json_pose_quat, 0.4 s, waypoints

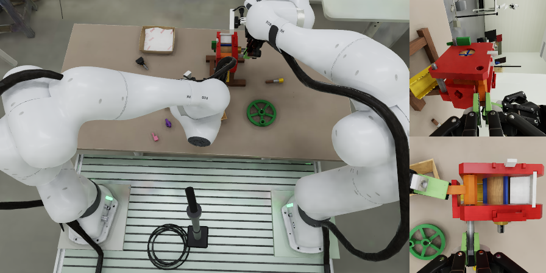R 491 -152 188, -1 25 -97, 100 2 0, 10. L 447 -77 187, 95 -23 -19, 20 0 98, 12. Camera -204 -17 1076, 38 0 -92, 4 -100 1
{"right": {"position": [0.491, -0.152, 0.188], "rotation": [0.089, -0.693, -0.710, -0.086], "gripper": 0.010}, "left": {"position": [0.447, -0.077, 0.187], "rotation": [0.509, 0.595, 0.492, 0.381], "gripper": 0.012}}

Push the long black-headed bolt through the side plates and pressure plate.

{"right": {"position": [0.491, -0.139, 0.188], "rotation": [0.089, -0.693, -0.710, -0.088], "gripper": 0.000}, "left": {"rotation": [0.510, 0.594, 0.491, 0.381], "gripper": 0.000}}
